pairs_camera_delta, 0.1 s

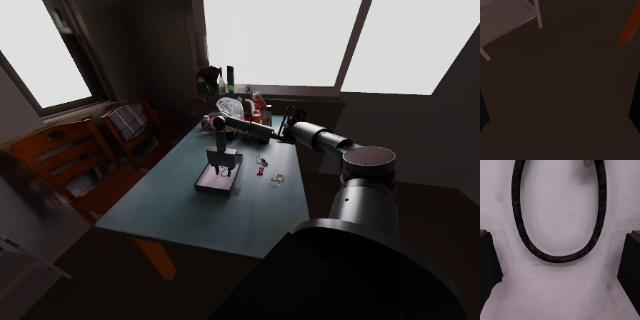R -88 69 835, 0 82 58, 96 16 -23, 60. L -738 617 525, -50 21 84, 75 -39 54, 72. Base. Head -41 36. Camera 567, 0 -81 -58

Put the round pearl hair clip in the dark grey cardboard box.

R: position x=+1 y=-20 z=-15 rotation rx=-0.1 ry=+0.2 rz=-0.3 grip=+1 | L: position x=+0 y=+0 z=+0 rotation rx=+0.0 ry=+0.0 rz=+0.1 | base forward=+0 left=+0 turn_left=+0.0 | head pan=+0.1 tilt=+0.0
